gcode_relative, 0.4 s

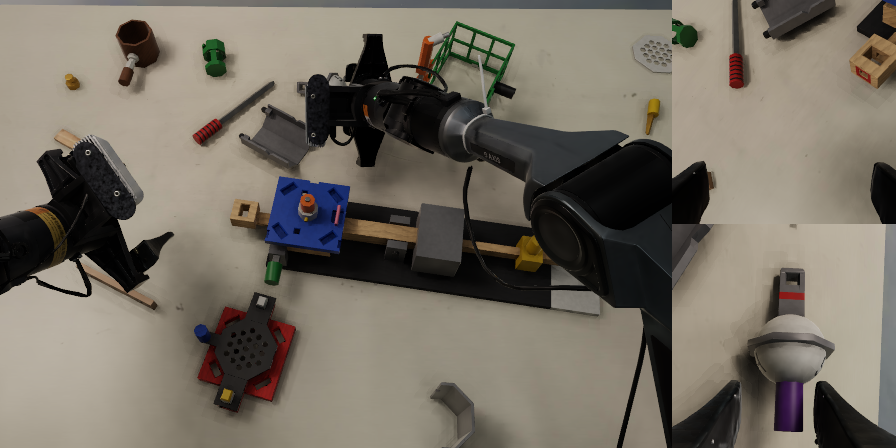R 523 -12 35, 66 26 -70, 74 -4 68, 41. L 324 236 94, 61 -37 -70, -75 -57 -34, 90. Camera -4 23 705, 44 -2 -90, -1 -100 1

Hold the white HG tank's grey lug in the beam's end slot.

T1 G91 G1 X-0.2 Y0.0 Z0.0 A-0.5 B0.2 C0.3 S23.8
T2 G91 G1 X0.0 Y0.0 Z0.0 A0.0 B0.0 C0.0 S90.2
